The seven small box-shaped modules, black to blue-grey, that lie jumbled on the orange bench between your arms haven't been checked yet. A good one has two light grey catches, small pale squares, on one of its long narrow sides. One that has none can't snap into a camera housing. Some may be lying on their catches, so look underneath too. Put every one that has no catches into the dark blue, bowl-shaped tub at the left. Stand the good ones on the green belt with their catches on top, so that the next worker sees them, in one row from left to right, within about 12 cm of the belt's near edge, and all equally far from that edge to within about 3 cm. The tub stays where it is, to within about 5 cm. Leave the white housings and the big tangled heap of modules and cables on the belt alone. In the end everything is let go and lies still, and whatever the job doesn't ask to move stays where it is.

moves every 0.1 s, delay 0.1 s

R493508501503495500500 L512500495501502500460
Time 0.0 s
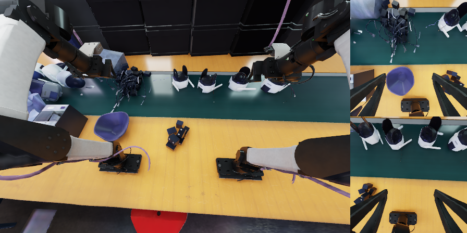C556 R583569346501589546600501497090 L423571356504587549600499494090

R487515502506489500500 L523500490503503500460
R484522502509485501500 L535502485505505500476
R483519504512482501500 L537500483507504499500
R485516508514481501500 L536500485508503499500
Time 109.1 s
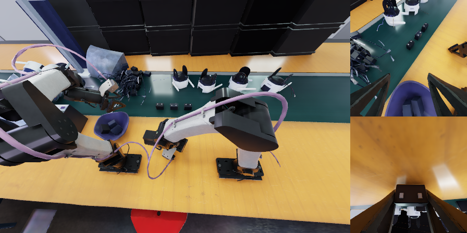C556 R501642309522591536415500552052 L431602348562568539554500416072

R499459500
R501469500
R504482499
R505488499
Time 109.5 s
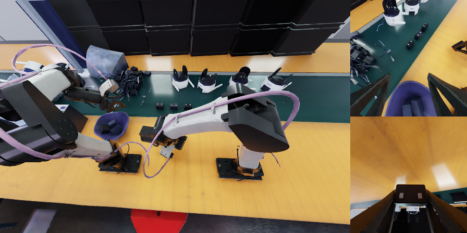C556 R499635309521591536415499552052 L431602348562568539554500416072

R502488500
R501489500
R500489500
R498491501
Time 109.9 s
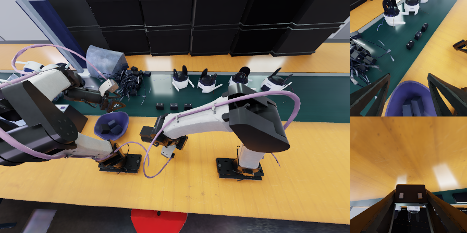C556 R501633309523591536415501552052 L431602348562568539554500416072

R498494500
R499498500
hold
hold
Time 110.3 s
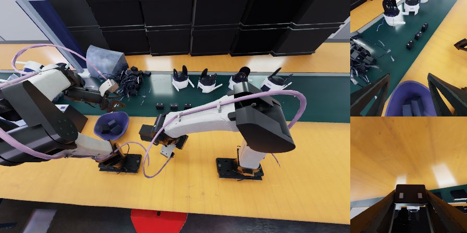C556 R500631309522591536415500552052 L431602348562568539554500416072

hold
R504500506497506502490
R508499511494512505490
R511498514491519507490
R513497517489523509490
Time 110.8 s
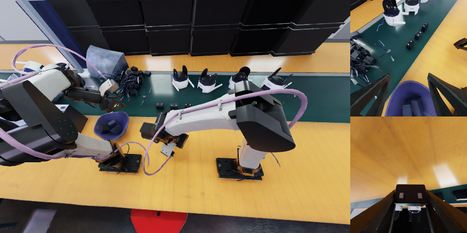C556 R501631311522592533417500556052 L431602348562568539554500416072

R512498514488524510490
R511499512488524511490
R509498511488524512490
R509498511489525513490
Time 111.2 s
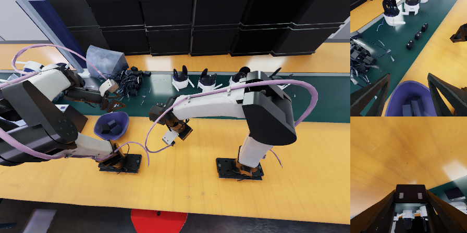C556 R506630318520596520433499574052 L431602348562568539554500416072

R508498511490525514490
R508499511490525515490
R508500511491525516490
R508502511491525516490
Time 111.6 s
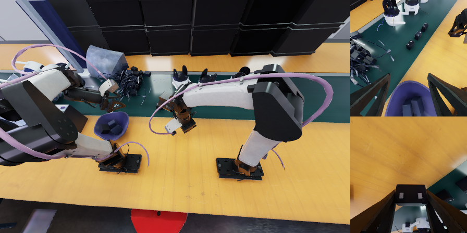C556 R510627324512599508454498589052 L431602348562568539554500416072

R506503511493525516490
R504502512494525517490
R503502513495525518490
R503501515496525519490
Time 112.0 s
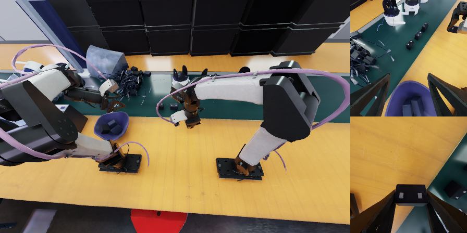C556 R515627329500600501477499597052 L431602348562568539554500416072

R502501517497525519490
R501501517498525520490
R500500518500525520490
R500500519501525520490
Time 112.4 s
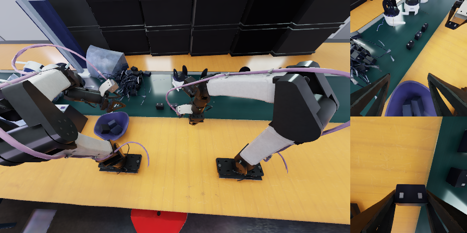C556 R519626334487599501502499600052 L431602348562568539554500416072

R500498521502525520490
R500498523503525520490
R500498524505525520490
R500497525506524520490
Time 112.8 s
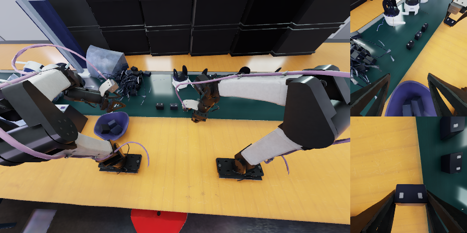C556 R524626339475596508527499596052 L431602348562568539554500416072

R500496526507524520490
R500495528508525520490
R501495529510525520490
R501494530511525519490
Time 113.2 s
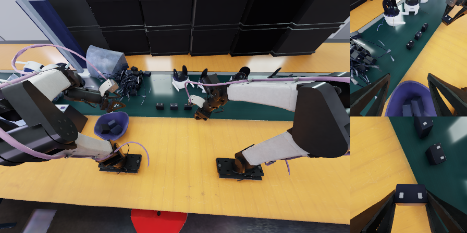C556 R528626344466592520550499587052 L431602348562568539554500416072

R502493531513525519490
R502492533514525518490
R504491534515525517490
R505490537517526516490
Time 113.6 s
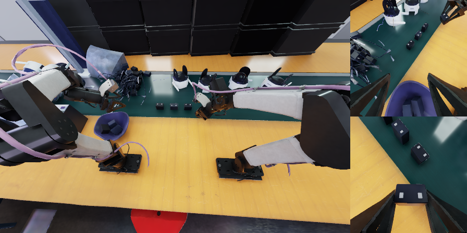C556 R531627348462586535569500573052 L431602348562568539554500416072

R508489538518526515490
R509488538519527514490
R511487539521527513490
R511486540522528512490
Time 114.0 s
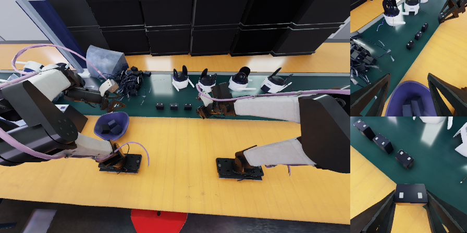C556 R534628354466578552584500554052 L431602348562568539554500416072

R512487539523527511490
R512488538523528510490
R511492535523527509490
R511493534524527509490
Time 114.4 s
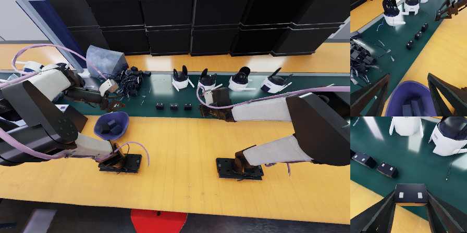C556 R539629361478568570595498532052 L431602348562568539554500416072

R510495530525527508490
R509496526526528507490
R506497520523522507490
R506495517520517508490
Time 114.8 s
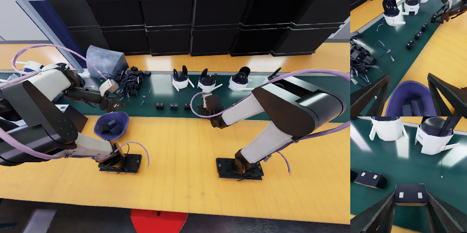C556 R541635365495559581599495511052 L431602348562568539554500416072

R506493515518513508490
R504492513515510507490
R501494509513507506490
R500494507511505506490
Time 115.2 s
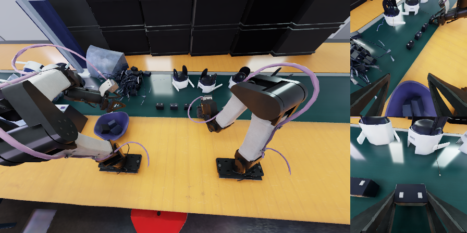C556 R543638368503551586600495499052 L431602348562568539554500416072

R500496506510504506490
R500498505509504505490
R501500504508504505490
R501500503507503504490
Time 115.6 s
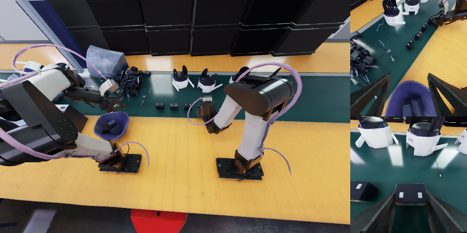C556 R543639369505547588600497496052 L431602348562568539554500416072

R501500502505502504490
R501499501504502503490
R501499500503502503490
R501499500503502503490
